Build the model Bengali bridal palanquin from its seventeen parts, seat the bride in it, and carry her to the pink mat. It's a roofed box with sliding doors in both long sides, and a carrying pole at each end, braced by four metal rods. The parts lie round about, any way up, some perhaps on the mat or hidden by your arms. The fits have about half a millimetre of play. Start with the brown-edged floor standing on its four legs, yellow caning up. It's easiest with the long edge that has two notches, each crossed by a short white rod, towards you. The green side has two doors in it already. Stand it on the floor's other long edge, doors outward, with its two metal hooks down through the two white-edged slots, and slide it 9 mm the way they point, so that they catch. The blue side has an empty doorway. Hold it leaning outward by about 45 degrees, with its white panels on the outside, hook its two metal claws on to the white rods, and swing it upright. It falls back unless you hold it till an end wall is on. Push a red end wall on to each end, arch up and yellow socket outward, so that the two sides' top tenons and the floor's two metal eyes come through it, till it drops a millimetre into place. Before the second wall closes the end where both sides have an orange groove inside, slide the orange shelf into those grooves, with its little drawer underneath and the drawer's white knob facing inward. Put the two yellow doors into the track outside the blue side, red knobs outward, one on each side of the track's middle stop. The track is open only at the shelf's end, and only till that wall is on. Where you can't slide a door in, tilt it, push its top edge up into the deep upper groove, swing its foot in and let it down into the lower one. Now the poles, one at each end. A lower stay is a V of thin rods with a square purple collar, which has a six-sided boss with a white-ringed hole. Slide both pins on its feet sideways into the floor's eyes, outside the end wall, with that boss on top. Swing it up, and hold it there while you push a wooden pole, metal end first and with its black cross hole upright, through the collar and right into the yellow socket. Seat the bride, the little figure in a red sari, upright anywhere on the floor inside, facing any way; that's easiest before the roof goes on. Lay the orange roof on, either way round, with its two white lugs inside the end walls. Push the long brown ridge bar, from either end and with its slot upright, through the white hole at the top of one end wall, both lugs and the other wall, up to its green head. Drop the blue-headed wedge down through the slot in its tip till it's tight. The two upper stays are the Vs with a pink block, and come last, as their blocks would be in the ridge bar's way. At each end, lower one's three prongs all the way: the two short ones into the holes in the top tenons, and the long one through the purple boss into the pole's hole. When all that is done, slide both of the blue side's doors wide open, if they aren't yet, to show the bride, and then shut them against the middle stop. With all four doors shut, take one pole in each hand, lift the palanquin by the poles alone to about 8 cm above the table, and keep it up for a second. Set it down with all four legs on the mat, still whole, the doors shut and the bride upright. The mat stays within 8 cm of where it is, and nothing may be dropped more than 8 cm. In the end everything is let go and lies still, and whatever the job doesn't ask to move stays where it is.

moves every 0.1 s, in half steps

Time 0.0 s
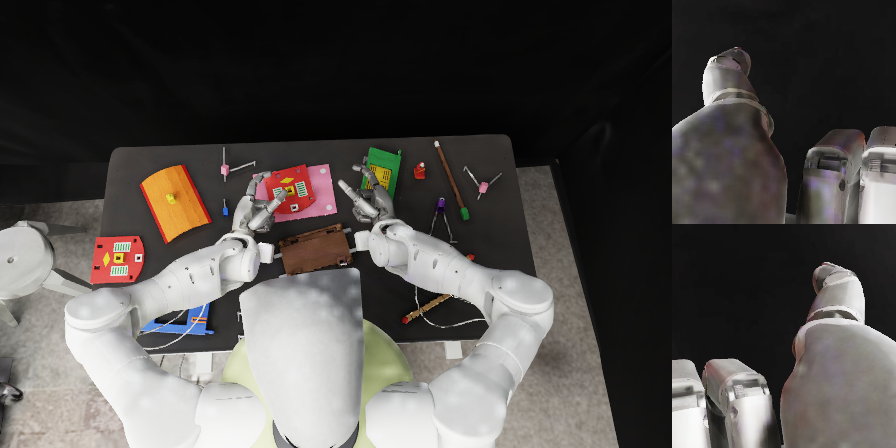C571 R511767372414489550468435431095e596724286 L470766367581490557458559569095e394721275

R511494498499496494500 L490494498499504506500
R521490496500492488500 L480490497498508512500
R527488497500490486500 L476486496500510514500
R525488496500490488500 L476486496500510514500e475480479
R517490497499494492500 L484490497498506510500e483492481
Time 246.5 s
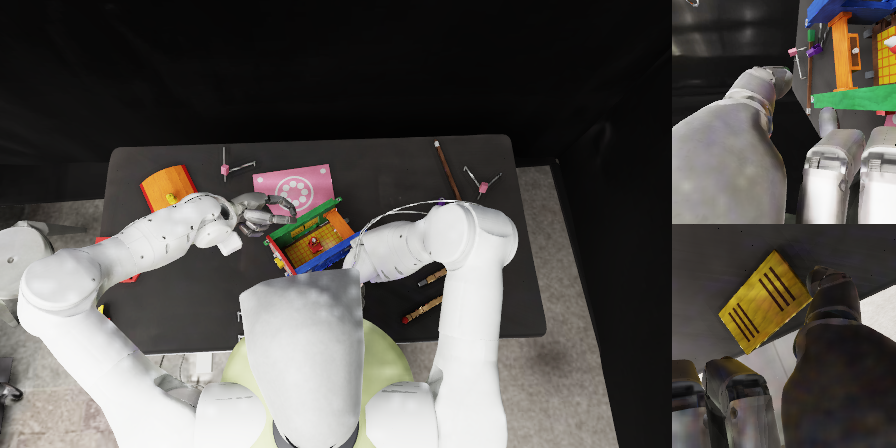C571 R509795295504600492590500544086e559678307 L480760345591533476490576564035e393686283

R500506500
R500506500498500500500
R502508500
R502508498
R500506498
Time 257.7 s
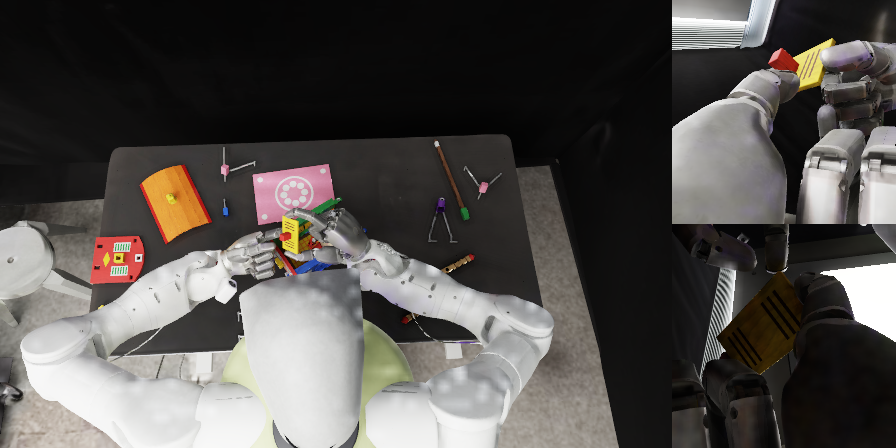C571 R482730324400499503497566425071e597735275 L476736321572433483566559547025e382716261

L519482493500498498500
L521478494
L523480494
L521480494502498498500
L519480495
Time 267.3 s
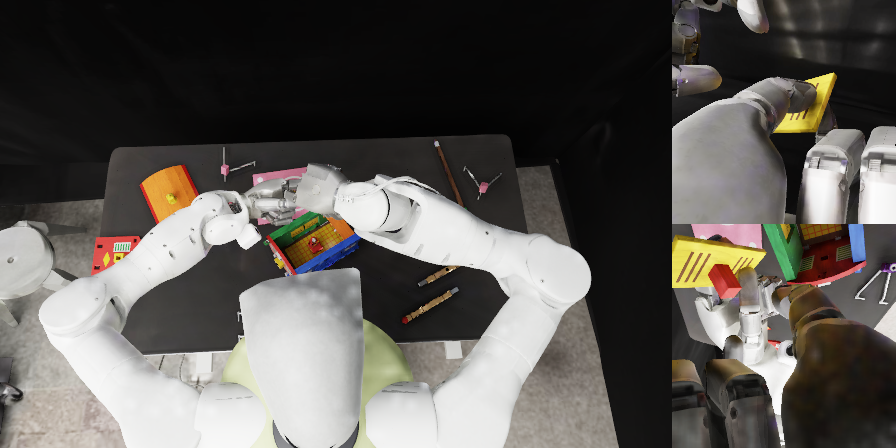C571 R493720340490594534584526452038e595695295 L493734347595482476530568566002e391712277

R499496506505500485500
R499496506505500483500
R499496506505500483500
R499498504504500489500e489468506
R497498504504500489495e489466504
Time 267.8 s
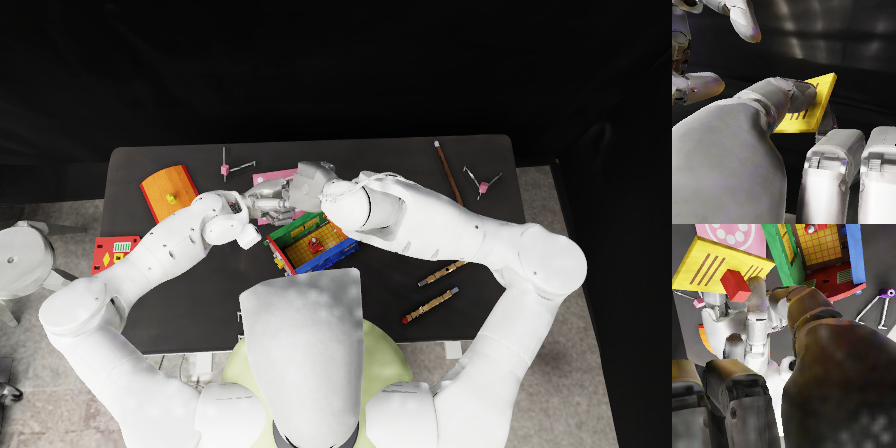C571 R493719342504592538587516453033e590689298 L493734347595482476530568566002e391712277

R499496506504500487495
R499496504505498485500
R499496506505500483500
R497498504504500489500
Re496478497
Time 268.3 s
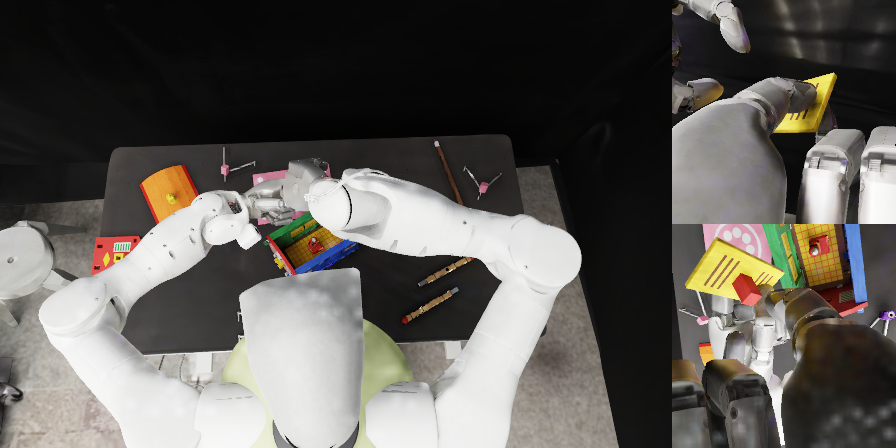C571 R492719343514590542588508453030e586683300 L493734347595482476530568566002e391712277

Re501482496
hold
hold
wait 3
R500508502502500498500
R499514506504500499500
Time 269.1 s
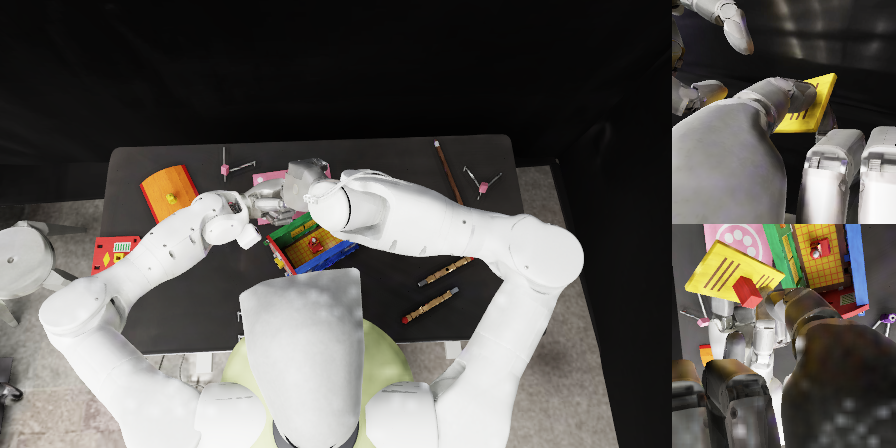C571 R492720343515589543588508453030e586681300 L493734347595482476530568566002e391712277

R499516506504500499500
R499514506504500499500
R499508504e498482498
R499508504e499478496
R499508504504500499500
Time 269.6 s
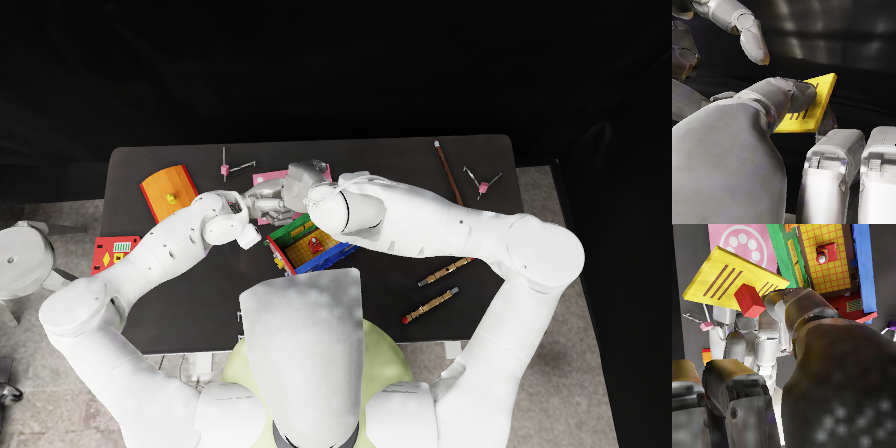C571 R492723345515588545588508454030e586680300 L493734347595482476530568566002e391712277

R499510504
R499508504
R499508504
R499508504502500498500
R499506504e498488500
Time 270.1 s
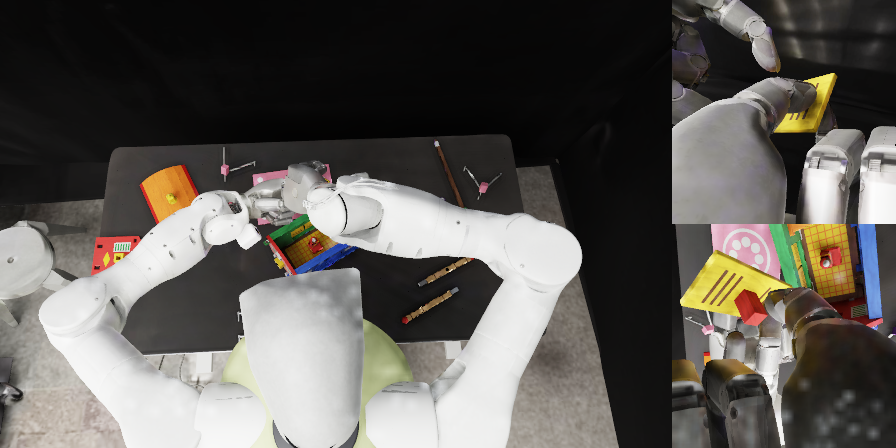C571 R492725345516587547588508454029e585680300 L493734347595482476530568566002e391712277

R500506502e498486498
R502506502
R502506502
R501506504
R501506504
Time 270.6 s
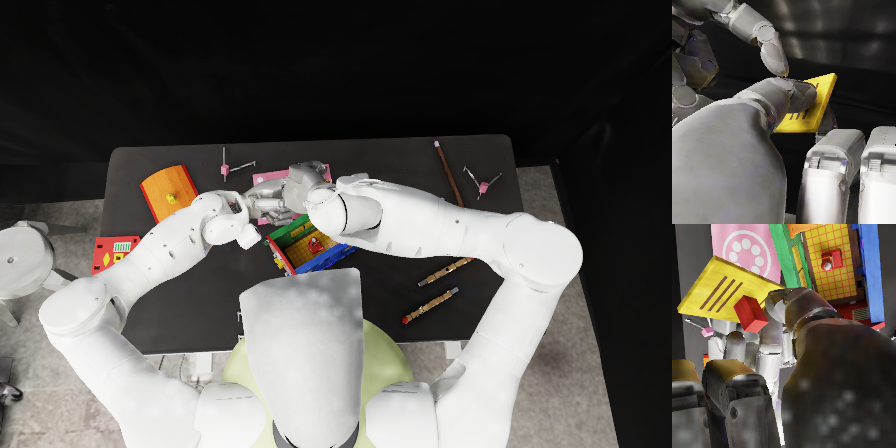C571 R492726346516587547588508454029e585679300 L493734347595482476530568566002e391712277

R501506504
R501506504
R499506504
R500504502
R500502500502500500471
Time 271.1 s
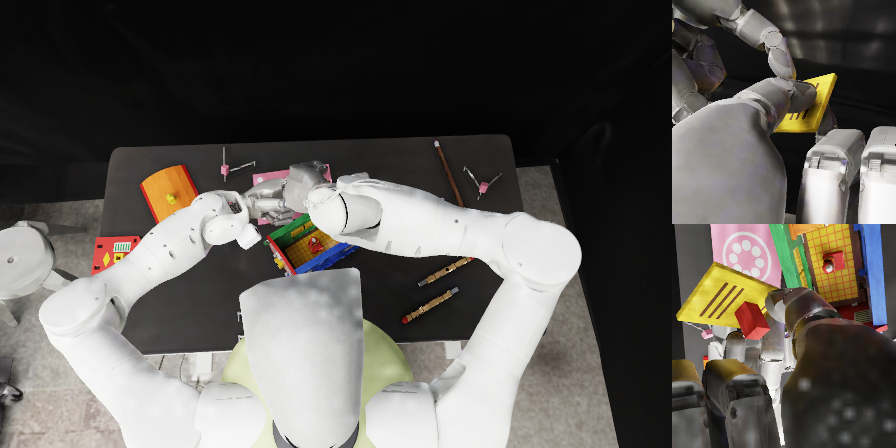C571 R493728347516587547588508454020e585679300 L493734347595482476530568566002e391712277

R500502500502500500471e500490498
R500500500500500500492e498490498
R500500500500500500492
R500500500500500500492
hold
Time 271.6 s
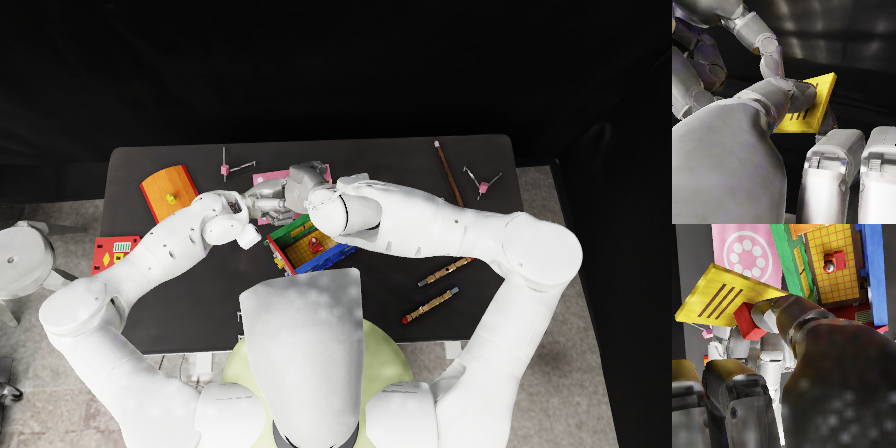C571 R492728347516587547588509454010e585678300 L493734347595482476530568566002e391712277

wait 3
L500500500500500502521
L500500500500500502521
L500500500500500500514
hold
hold
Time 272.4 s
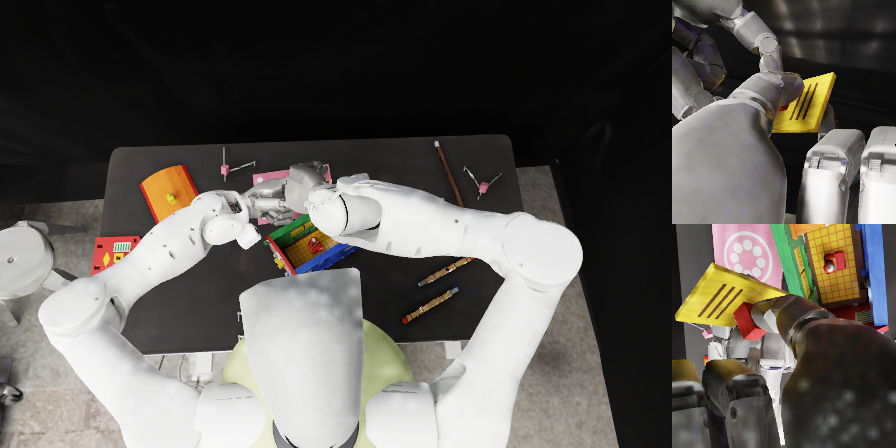C571 R493728347516587547588509454010e585678300 L493734347595482476530569566019e391712277

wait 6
L489502502
L479504504
L472506507
L472506507
L474504508
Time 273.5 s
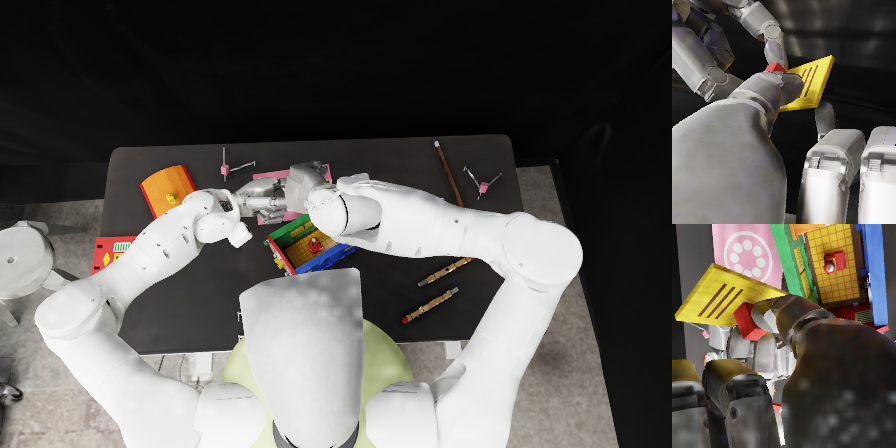C571 R493728347516587547588509454010e585678300 L487736349595482476530569566019e389712276

L473506503
L472506499501500504500
L472508499
L474506499503500505500
L474508499
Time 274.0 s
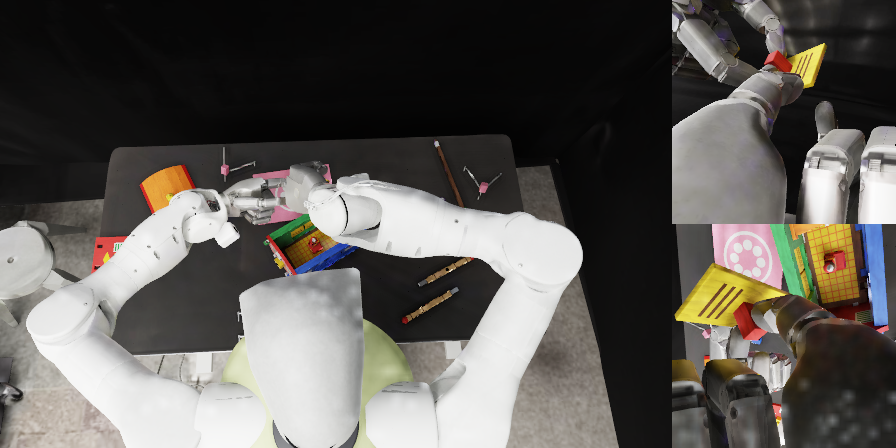C571 R493728347516587547588509454010e585678300 L480738349596486475528569567019e387710273

L476506500502500502500
R502498500498502502492 L476508496503502507506
R504496501493504503492 L475508492505502509506
R506496501493504505492 L475508490505502509500
R506494499493504507492 L476510488503502509500
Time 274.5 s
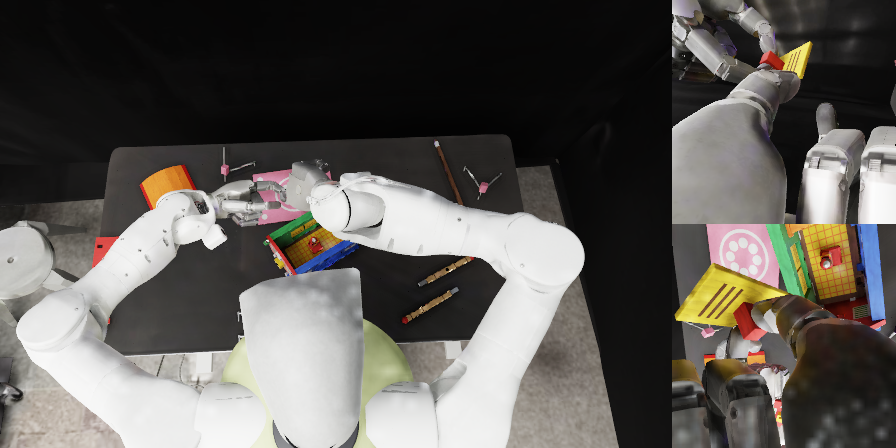C571 R493727347515589544587509452010e586679299 L474740347596493473524568569024e385709270

R506494499493504507492 L475510490503502507500
R506494501493504505492 L475508490505502507500
R506496501491504505492e505492495 L475508490505502509500
R504496501493504505492 L477508490505502509500
R504494501495504505492 L477508490505500509506
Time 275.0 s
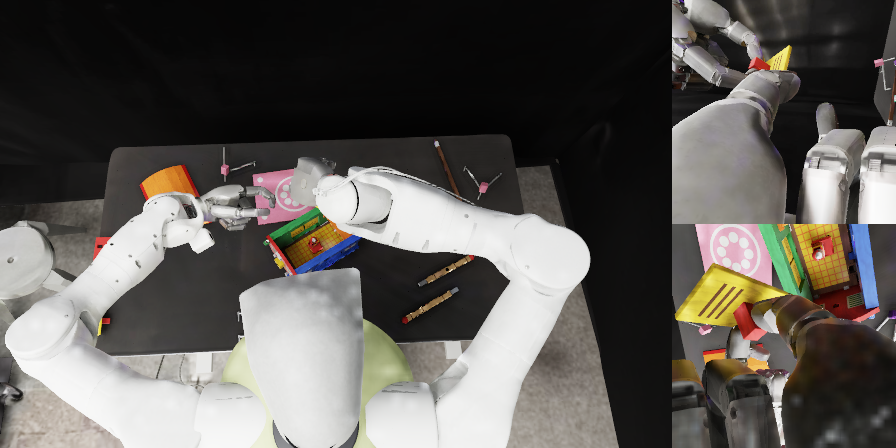C571 R494726347512592537585510448010e588678298 L468743344596501471520568571025e382707267

R506494499493504505492 L477508490505500507506
R506494499491504506492 L475508490505502507500
R506494501493504507492 L475508490503502509500
R506494501493504505492 L475508490505502509500
R504494499493504505492 L476510488505502509500
